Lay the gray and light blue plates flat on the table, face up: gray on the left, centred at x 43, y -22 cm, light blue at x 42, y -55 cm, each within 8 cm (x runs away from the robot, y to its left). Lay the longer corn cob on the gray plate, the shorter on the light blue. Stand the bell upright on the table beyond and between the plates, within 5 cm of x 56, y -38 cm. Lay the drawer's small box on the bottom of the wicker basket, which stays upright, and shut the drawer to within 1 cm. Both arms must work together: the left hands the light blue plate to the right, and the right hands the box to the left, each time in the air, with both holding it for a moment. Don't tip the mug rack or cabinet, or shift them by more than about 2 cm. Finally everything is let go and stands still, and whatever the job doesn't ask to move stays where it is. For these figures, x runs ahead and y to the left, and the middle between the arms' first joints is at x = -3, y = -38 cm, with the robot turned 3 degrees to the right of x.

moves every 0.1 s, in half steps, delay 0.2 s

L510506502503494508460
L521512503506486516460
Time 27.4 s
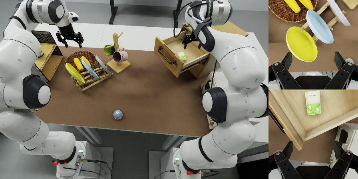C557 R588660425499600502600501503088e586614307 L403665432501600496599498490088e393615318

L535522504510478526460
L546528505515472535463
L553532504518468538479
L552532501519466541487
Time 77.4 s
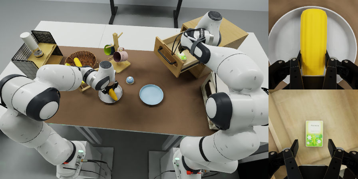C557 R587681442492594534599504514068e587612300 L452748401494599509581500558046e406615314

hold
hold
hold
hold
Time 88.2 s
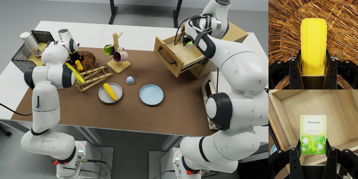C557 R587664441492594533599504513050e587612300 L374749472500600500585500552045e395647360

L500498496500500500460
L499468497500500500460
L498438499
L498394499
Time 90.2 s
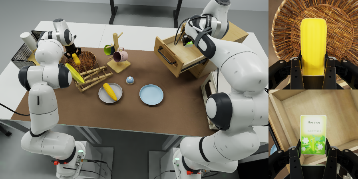C557 R587664441492594533599504513050e587612300 L374729472500600500586500551042e394642356

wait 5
L511456490
L522410484
L541398470
L557400460
L568420449
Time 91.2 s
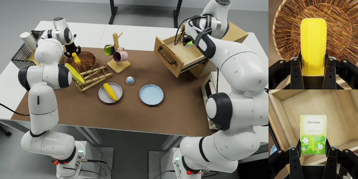C557 R587664441492594533599504513050e587612300 L376725471500600499586500551042e395640355

L553454453
L555476445
L559486441
L568488434
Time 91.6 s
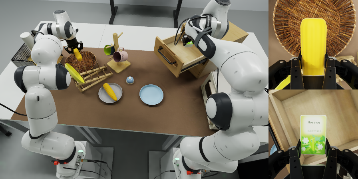C557 R587664441492594533599504513050e587612300 L385712467499600500586501551042e397634349

L556488446
L561484446
L563484445
L574482441
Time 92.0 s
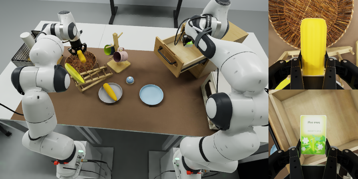C557 R587664441492594533599504513050e587612300 L394711460499600498586502551042e400629343

L561486450
L563486447505502498490
L564488443505504498490
L571488437505506498490
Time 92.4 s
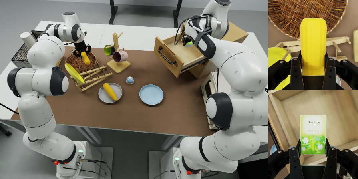C557 R587664441492594533599504513050e587612300 L404709454499600497586502552042e401625337

L559488450505506498490
L560490443505510498490
L560492439506514496490
L565494430506516496490
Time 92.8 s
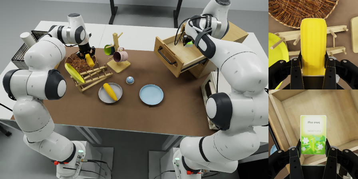C557 R587664441492594533599504513050e587612300 L413707446499600497587503549042e402621331

L552496442508514497490
L550496437507518499490
L550500430507522499490
L556502422505528498490
